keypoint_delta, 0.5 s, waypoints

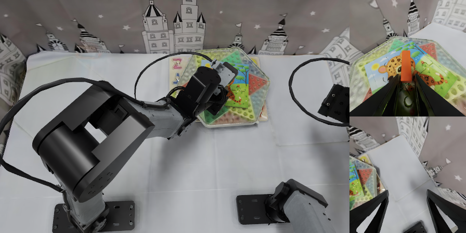R 389 514 214, 24 86 44, 88 0 -47, 75. L 138 628 331, 57 54 62, 73 0 -68, 32. Camera 684, 1 94 35, 100 -1 0

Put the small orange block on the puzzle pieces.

R500500500504500498496500502 L501493501500494506506495500
